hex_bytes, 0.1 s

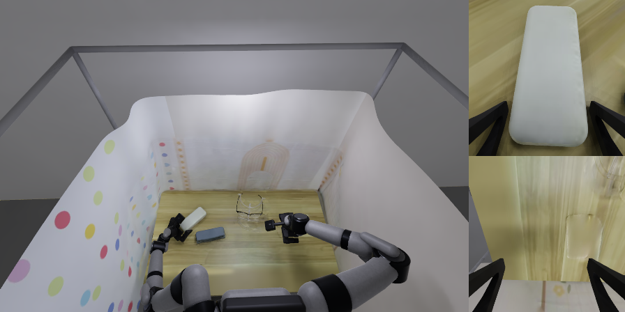R 251 1044 391, 1 100 -1, -3 1 100, 90. L -277 1264 510, 52 64 56, 74 -1 -67, 89. Camera 1277, 0 77 64, 100 -1 0

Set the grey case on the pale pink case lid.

80080080080080080000B8487FD7B8800800800000
